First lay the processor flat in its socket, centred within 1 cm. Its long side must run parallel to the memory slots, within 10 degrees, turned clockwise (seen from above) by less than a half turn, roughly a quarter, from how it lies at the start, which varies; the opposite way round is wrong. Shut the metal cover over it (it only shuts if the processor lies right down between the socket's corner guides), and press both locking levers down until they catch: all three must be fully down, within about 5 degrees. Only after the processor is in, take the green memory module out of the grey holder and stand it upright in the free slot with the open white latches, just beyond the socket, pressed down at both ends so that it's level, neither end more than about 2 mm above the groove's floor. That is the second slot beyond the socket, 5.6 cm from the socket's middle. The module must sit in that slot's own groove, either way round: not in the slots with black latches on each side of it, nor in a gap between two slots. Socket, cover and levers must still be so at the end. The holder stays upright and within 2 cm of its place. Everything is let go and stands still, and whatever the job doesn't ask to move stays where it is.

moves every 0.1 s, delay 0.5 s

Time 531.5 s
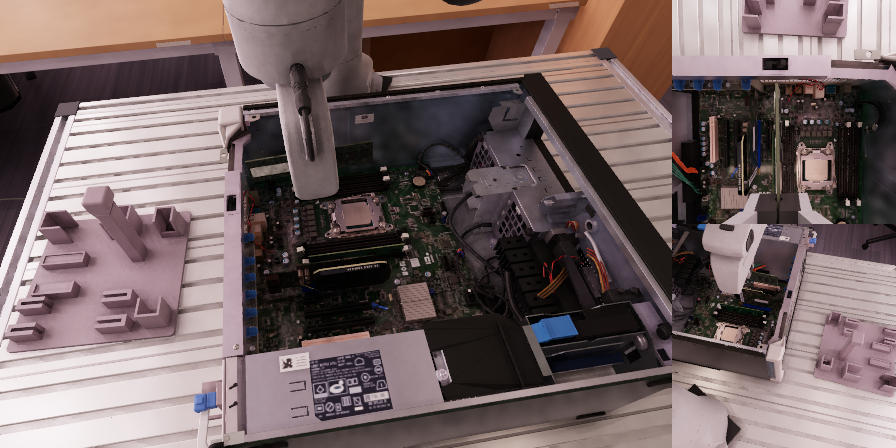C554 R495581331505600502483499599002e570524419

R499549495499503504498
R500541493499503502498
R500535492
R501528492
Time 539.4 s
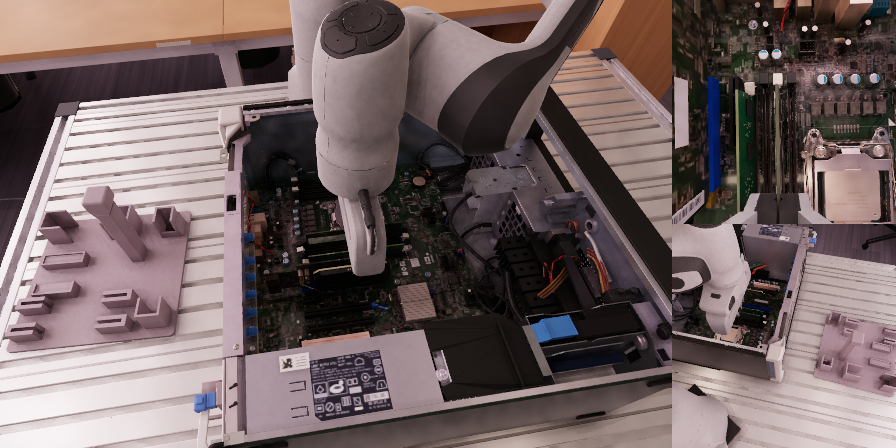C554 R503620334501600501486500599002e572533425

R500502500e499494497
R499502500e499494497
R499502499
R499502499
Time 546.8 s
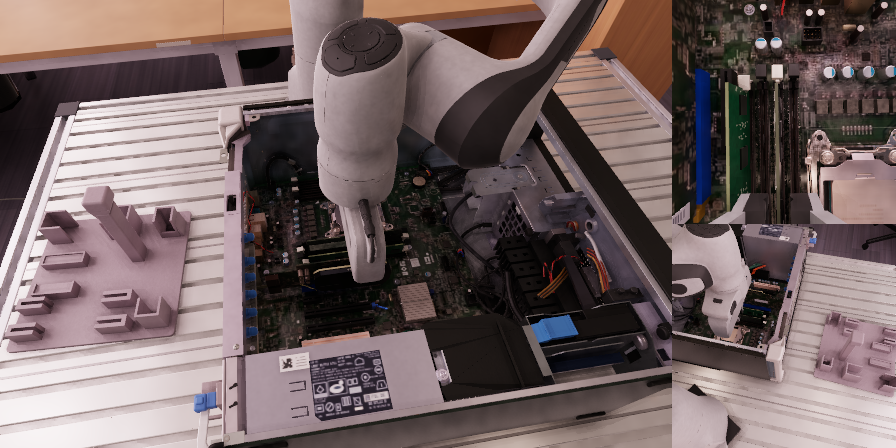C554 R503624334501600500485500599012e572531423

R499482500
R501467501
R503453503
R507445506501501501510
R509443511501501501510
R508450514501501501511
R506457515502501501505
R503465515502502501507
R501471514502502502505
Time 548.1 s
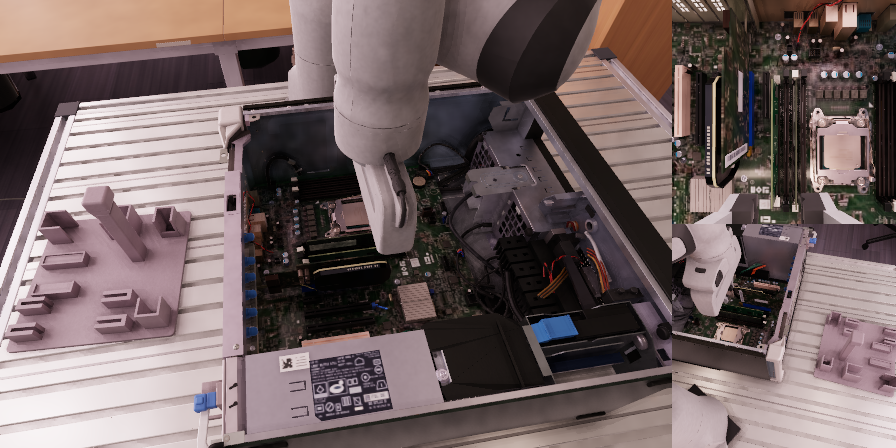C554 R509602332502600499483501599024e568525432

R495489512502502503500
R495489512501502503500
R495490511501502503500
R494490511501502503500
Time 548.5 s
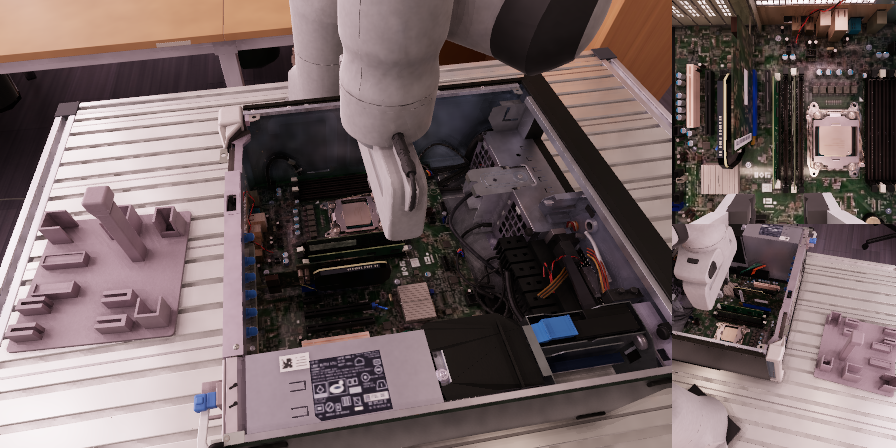C554 R510598332503600499484501599026e567523435

R495491509500501503500
R496494507
R497497504
R498499501
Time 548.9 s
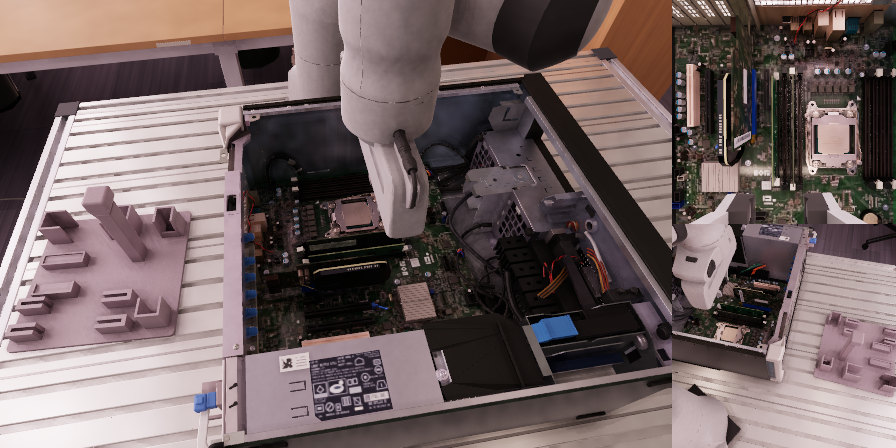C554 R510598333503600500484500599026e567523436

hold
R499500498
hold
R500502499
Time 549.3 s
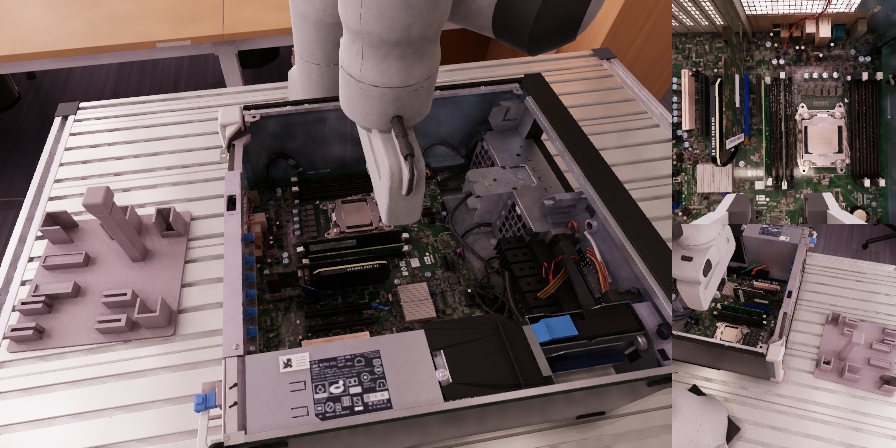C554 R509596335501600500485500599027e566524439

R500502499
R500502499
R500502499
R500502499
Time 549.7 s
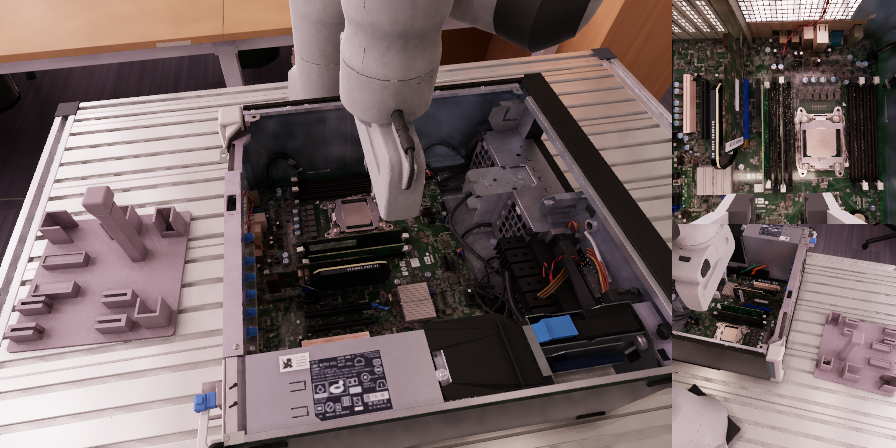C554 R509595335500600500485500599027e566527440

R501502499
R501502499
R502501499
R502501499
R503500498
R503500498
R502500498
hold
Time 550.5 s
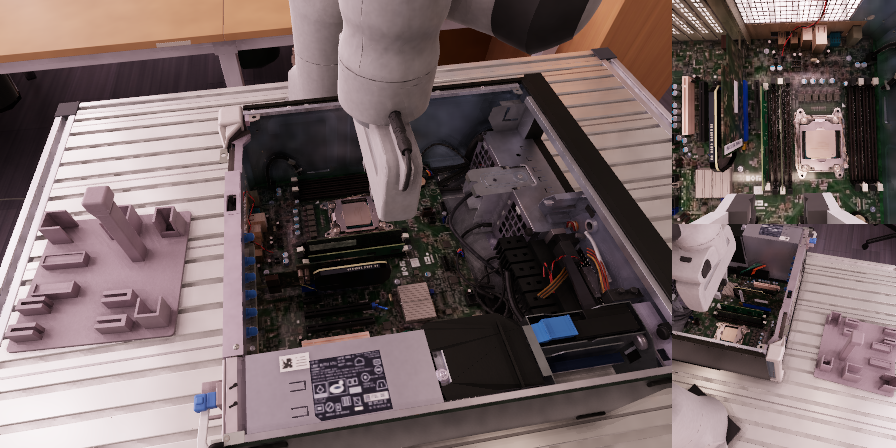C554 R508595335499600500486500599027e566526440

hold
hold
hold
hold
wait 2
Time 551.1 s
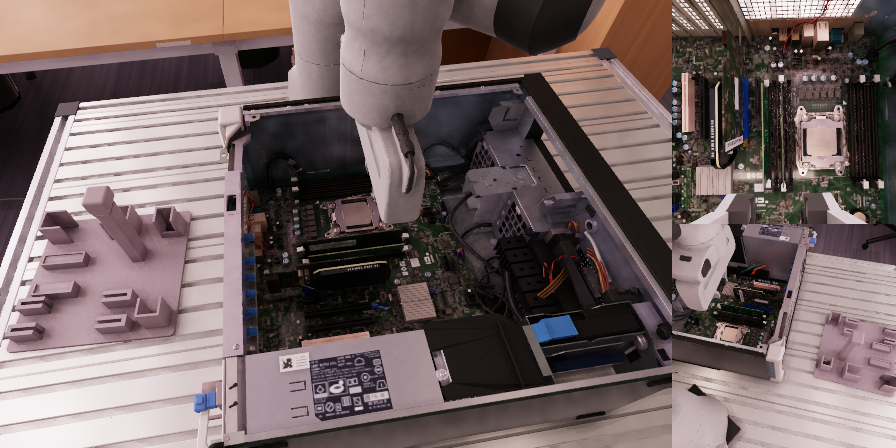C554 R509596335500600500486500599027e566526439

hold
hold
hold
hold
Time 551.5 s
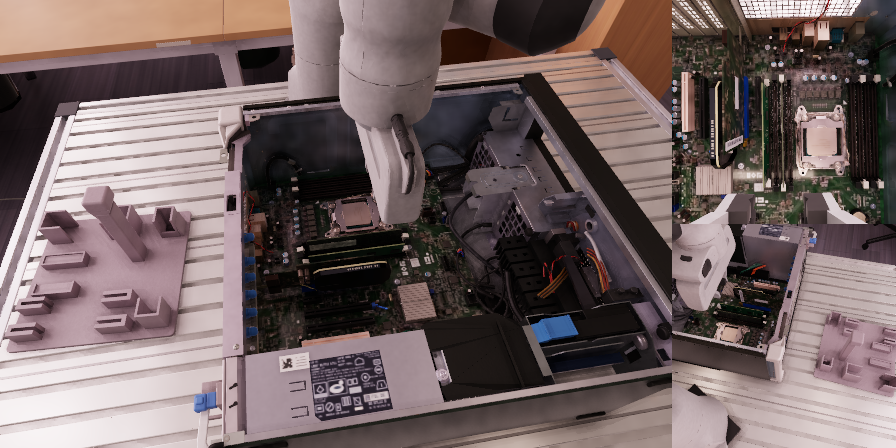C554 R509596335500600501485500599027e566526439

done
